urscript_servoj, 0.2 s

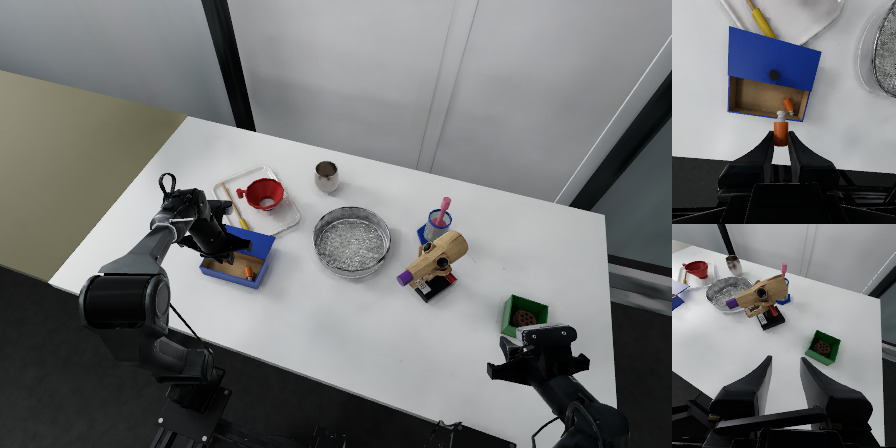R joints -38 49 -29 53 62 -85, 225 -279 210, 70 31 -65, 41 -91 0, 33. L joints 20 84 -52 -9 60 12, 251 351 127, 8 -8 -99, 20 -98 9, 18. Camera -109 -50 928, 55 19 -82, 33 -95 -1
servoj([-0.6614, 0.8490, -0.5079, 0.9288, 1.0739, -1.4752]) # right
rq_move(169) # right
servoj([0.3475, 1.4670, -0.9106, -0.1597, 1.0491, 0.2085]) # left
rq_move(210) # left

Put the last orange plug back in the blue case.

servoj([0.4153, 1.5424, -0.8973, -0.1359, 0.9617, 0.3118]) # left
rq_move(242) # left
